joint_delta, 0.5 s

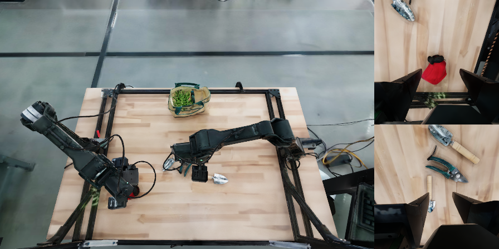R joints 8 126 111 -74 -2 12, -62 -32 112, -4 3 -100, 100 -9 -4, 46. L joints -40 78 56 -58 0 -47, -163 264 123, -11 -13 -98, -98 -13 13, 80. Camera -260 11 925, 42 1 -91, 0 -100 -1

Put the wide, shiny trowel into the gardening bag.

R528569585437490538499 L500500500500500500501
